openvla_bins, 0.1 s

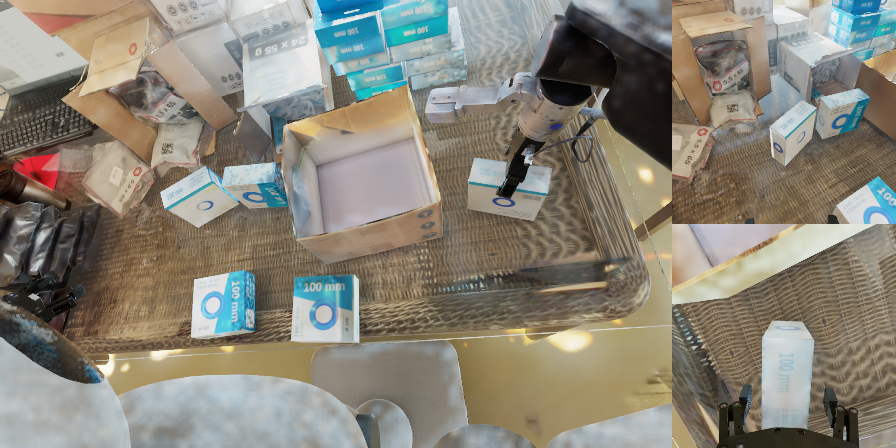R 282 -88 603, 13 31 94, 31 -91 26, 69. L -480 109 646, 46 -53 71, 89 26 -38, 69. Camera 718, -28 -35 -89

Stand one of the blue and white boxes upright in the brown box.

130 129 130 128 128 128 255 128 128 128 128 128 128 255
